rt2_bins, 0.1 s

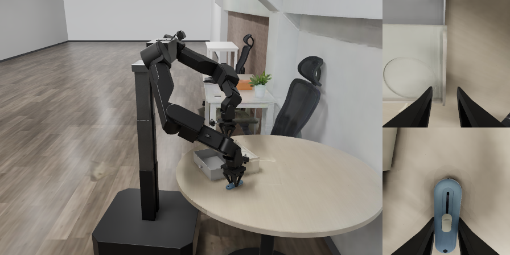R 517 -419 16, 9 6 -99, 77 -64 3, 29. L 471 -79 117, 0 -1 -100, -47 88 -1, 34. Base. Camera 491 -1816 799, -12 93 -34, 99 12 0

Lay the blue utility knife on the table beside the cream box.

0 128 128 128 128 128 128 255 126 127 127 128 129 127 167 128 128 128
